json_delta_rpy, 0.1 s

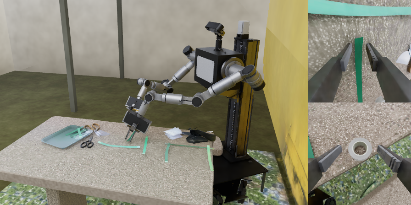R 559 -212 23, 55 28 -79, 45 -89 0, 64. L 632 60 26, 38 -19 -91, 73 -54 42, 25. Camera 1026 1618 851, -32 -88 -34, -94 34 0

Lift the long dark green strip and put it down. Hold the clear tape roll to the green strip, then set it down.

{"right": {"position": {"x": 1.0, "y": 0.2, "z": -0.8}}, "left": {"position": {"x": 0.2, "y": 0.2, "z": -0.5}, "grip": 0.26}}
